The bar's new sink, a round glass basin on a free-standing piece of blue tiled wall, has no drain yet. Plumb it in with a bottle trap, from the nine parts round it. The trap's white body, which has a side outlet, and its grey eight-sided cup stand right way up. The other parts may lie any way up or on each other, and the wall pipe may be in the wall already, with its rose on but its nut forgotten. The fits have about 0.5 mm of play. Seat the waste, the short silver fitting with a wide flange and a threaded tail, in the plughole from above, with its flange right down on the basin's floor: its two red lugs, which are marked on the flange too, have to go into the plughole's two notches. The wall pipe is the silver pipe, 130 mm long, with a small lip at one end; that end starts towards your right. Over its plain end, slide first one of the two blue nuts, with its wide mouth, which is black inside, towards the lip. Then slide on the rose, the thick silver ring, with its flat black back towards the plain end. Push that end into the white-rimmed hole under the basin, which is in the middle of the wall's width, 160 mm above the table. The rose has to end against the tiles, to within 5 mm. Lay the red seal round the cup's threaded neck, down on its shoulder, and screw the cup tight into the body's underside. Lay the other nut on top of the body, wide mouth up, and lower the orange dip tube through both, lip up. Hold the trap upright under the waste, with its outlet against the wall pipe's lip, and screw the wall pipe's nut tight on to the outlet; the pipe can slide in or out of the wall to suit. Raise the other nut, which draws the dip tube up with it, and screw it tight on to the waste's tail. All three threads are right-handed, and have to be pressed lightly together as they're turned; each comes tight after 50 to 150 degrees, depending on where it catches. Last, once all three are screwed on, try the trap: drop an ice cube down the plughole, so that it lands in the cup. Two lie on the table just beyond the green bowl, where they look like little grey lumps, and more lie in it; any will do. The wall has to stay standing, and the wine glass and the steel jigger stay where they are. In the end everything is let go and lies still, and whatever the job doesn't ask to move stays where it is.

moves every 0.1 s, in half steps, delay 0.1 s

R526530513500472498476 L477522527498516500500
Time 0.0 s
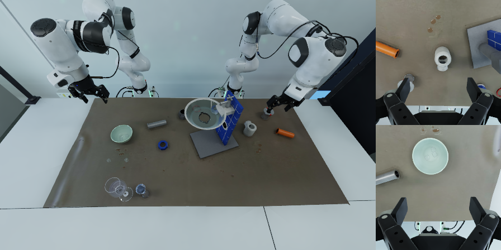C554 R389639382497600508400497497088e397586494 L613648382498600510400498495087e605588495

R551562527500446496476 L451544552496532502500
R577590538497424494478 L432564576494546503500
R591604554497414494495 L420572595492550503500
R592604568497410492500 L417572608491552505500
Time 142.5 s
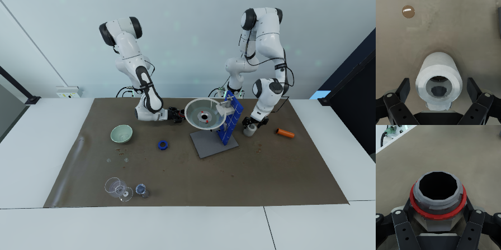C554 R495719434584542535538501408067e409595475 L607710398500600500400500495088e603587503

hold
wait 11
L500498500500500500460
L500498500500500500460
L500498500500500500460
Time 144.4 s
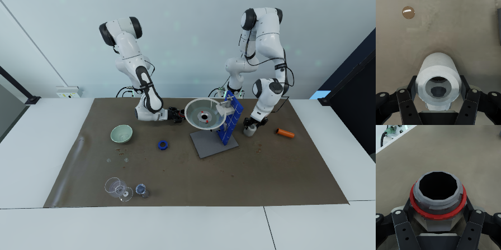C554 R495719434584542535538501408067e409595475 L607710398500600500400500495066e603587503

hold
hold
hold
hold
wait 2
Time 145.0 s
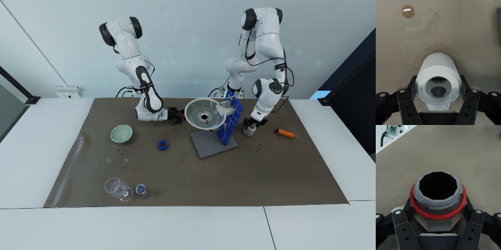C554 R495719434584542535538501408067e409595475 L607710398500600500400500495066e603587503

hold
hold
hold
L502470500
L500442500
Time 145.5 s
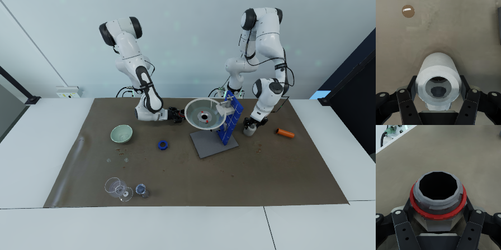C554 R495719434584542535538501408067e409595475 L607710398500600501400500495066e603586503

L480430516498496500490
L460426535498494500490
L458446539498492500490
L445464552498492500490
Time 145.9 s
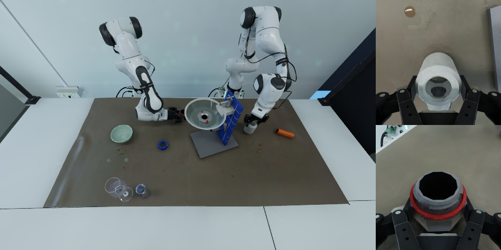C554 R495719434584542535538501408067e409595475 L604701399500600501400500494066e603586508

L436480561498490502490
L423488571498488502490
L436492559496490504490
L432488562496490504490
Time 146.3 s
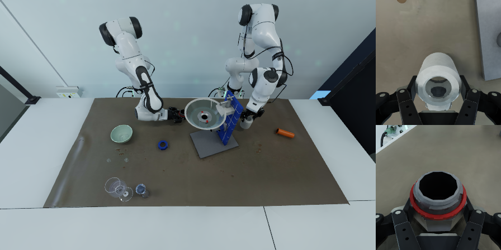C554 R495719434584542535538501408067e409595475 L597697406502600502401502490066e601585516

L429486564497488506490
L419484571499486506490
L432488558497488506490
L430488560497488506490
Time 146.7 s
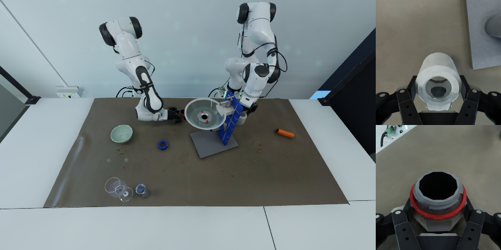C554 R495719434584542535538501408067e409595475 L588695413503600501401503485066e600586523

L429488564497488508490
L419486571499486508490
L436488557499490508490
L432486560497490506490
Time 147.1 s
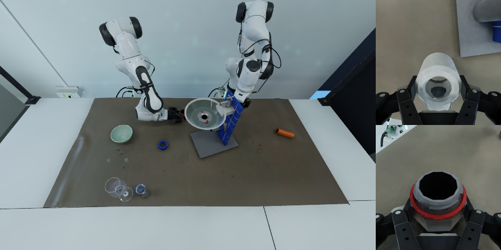C554 R495719434584542535538501408067e409595475 L579693420503600501402503480066e600587530

L430486562497488506490
L419486571499486508490
L436490559499490508490
L430490554499490506490
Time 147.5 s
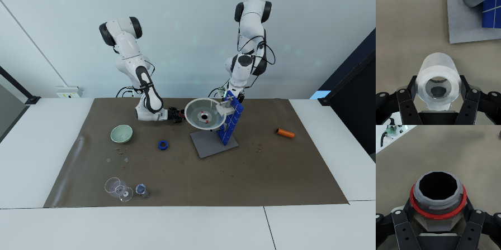C554 R495719434584542535538501408067e409595475 L570691427503600501403503476066e599588536

L423490549499488508490
L413490548499486508490
L402490539499486508490
L394490528499488506490
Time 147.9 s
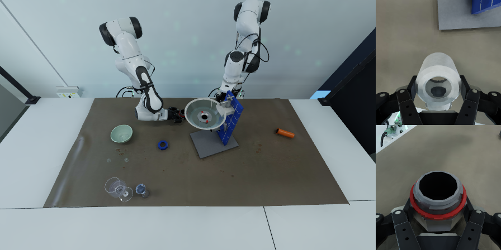C554 R495719434584542535538501408067e409595475 L561689433503600501404503471066e599589540

L389488516501488508490
L384490509501486508490
L382494503505486509490
L377500498507486509490
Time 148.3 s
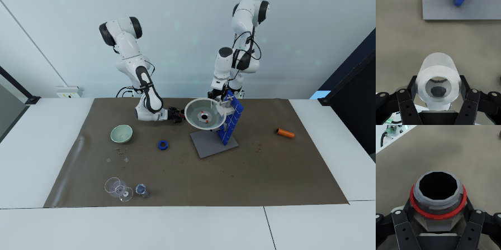C554 R495719434584542535538501408067e409595475 L548687435504600497406502465066e598589540

L403506497509490509490
L401508495509490509490
L397506495509490509490
L387504494507488507490
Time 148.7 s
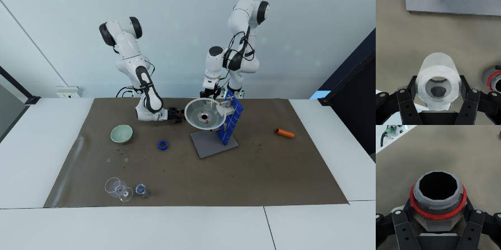C554 R495719434584542535538501408067e409595475 L535686435503600498408502460066e595588534

L407504494507490507490
L407504492507490505490
L408504488504490504490
L398504487504488504490
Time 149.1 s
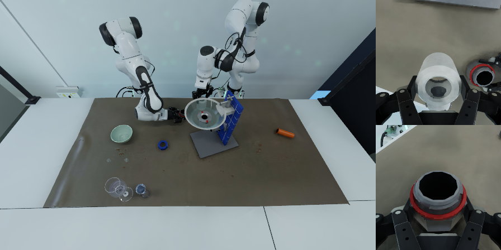C554 R495719434584542535538501408067e409595475 L523685436501600499410501456066e593587527

L416504487504492504490
L412506488507492505490
L408506486506490503490
L400504485506488503490
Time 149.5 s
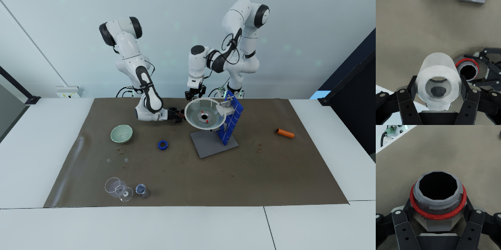C554 R495719434584542535538501408067e409595475 L511685435501600498412500452066e591587519

L414506489506492503490
L419514491507492505490
L428520490506492503490
L433522493506492503490
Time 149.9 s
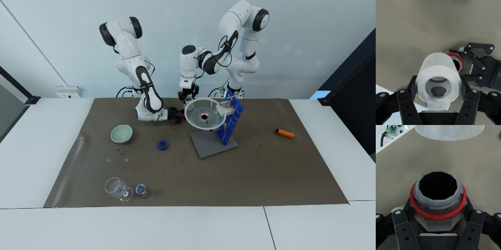C554 R495719434584542535538501408067e409595475 L501684434501600498415500448066e588587510

L439522497506494503490
L452528499506496503490
L466532500506498503490
L474534503506500503490
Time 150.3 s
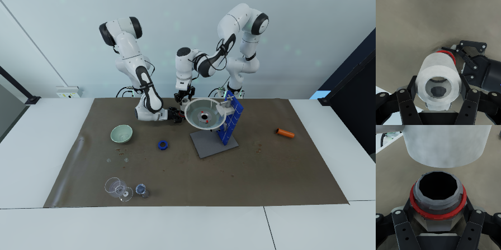C554 R495719434584542535538501408067e409595475 L495686433502600499416501445066e587588503

L476534503504500504490
L474532503
L474532503
L474534503503500506490
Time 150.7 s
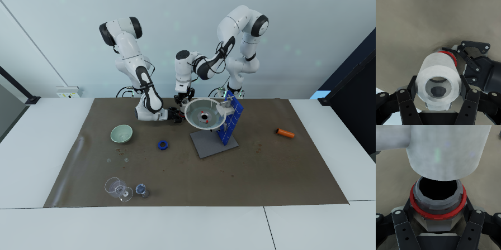C554 R495719434584542535538501408067e409595475 L495689433502600500416502446066e586589501

L476532503501500506490
L478528502
L480524504
L480520504
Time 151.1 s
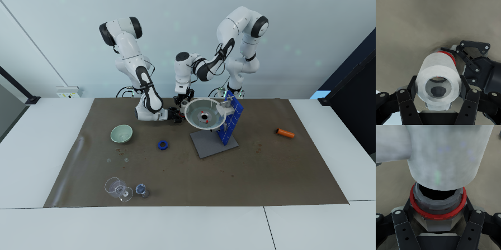C554 R495719434584542535538501408067e409595475 L494691432502600500416502446066e586589499

L480518504
L484518504
L490514501
L496508498
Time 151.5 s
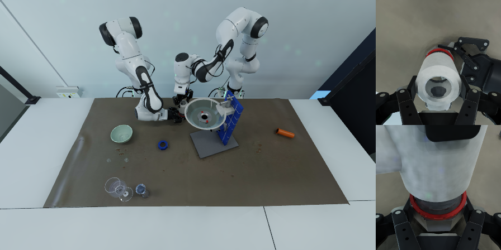C554 R495719434584542535538501408067e409595475 L492693433500600500416500446066e586589498

L502502496
L502496496
L502494498
L500494500
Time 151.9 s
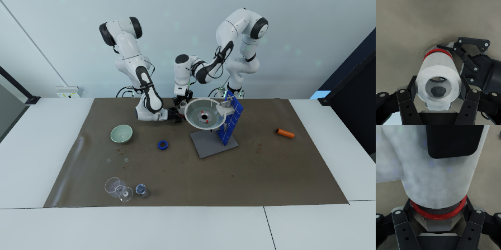C554 R495719434584542535538501408067e409595475 L492694433500600501416500445066e585590497

L500494500
L500494500
L502494500
L502494500
L502494500
L502496500
L504496502
L504498502
L504498502
L504498502
L504498502
L504498502
L504498502
L504500502
L504500502
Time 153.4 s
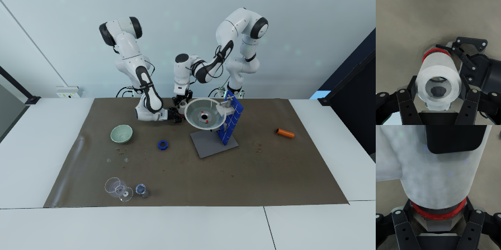C554 R495719434584542535538501408067e409595475 L492693433499600500416500445066e585590497

L504502502
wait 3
L502504502
L504506504502500500490
L504508504
L502510502
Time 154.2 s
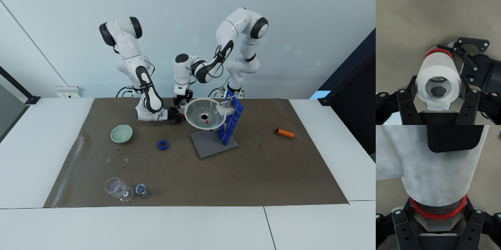C554 R495719434584542535538501408067e409595475 L492694433500600501416501445066e585590498

L500510502
L500510500
L498508500
L496506498
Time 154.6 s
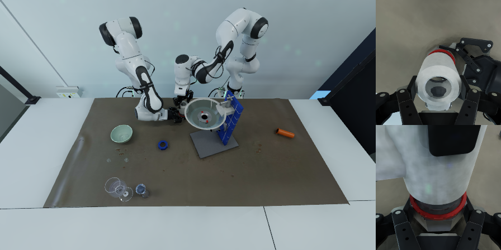C554 R495719434584542535538501408067e409595475 L493695433501600501416501445066e585590497

L496504498
L494504499
L494504499
L494504499
L494504499
L494504499
L496504498
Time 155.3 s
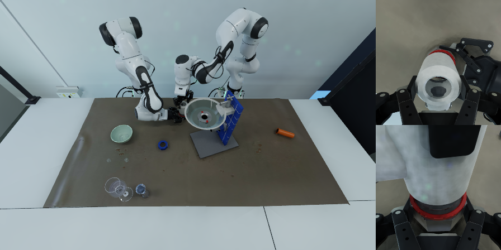C554 R495719434584542535538501408067e409595475 L493695433501600501416501445066e585590497

L496504500
hold
hold
hold
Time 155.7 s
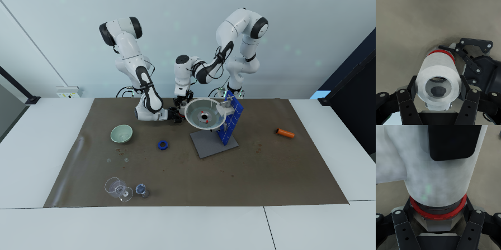C554 R495719434584542535538501408067e409595475 L493695433500600501416501445066e585590497

L498506500
L498510500
L498514500
L498516500
L498516498
L498516498
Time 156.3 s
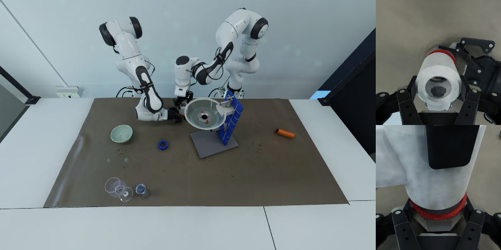C554 R495719434584542535538501408067e409595475 L493697433500600501416500445066e585590497

L500514498
L500514498
L500514498
L500514500
L500514500
L500514500
L502508502
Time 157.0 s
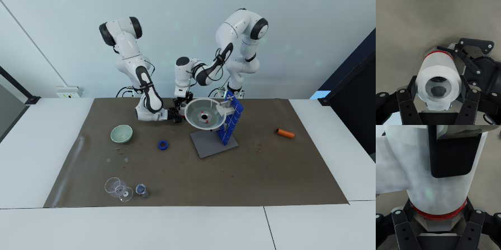C554 R495719434584542535538501408067e409595475 L492698433499600501416500446067e585590496

L502506504
L502506504
L502506504502512500490
L502506504502524500490
L502506504502536500490
